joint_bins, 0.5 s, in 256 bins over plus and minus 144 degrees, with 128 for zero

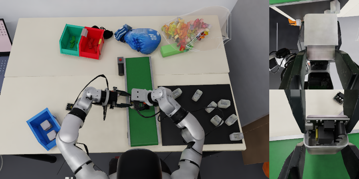R joints -76 -36 47 17 24 40 63, 337 16 122, 6 67 -74, 100 -3 6, 46. L joints -90 56 -93 31 102 12 65, 334 38 160, -1 -92 -40, 100 -3 6, 37. Camera 30 8 1008, 39 1 -92, 0 -100 -1

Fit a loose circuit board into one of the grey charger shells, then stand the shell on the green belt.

128 128 128 128 128 128 128 97 128 128 128 128 128 128 128 70
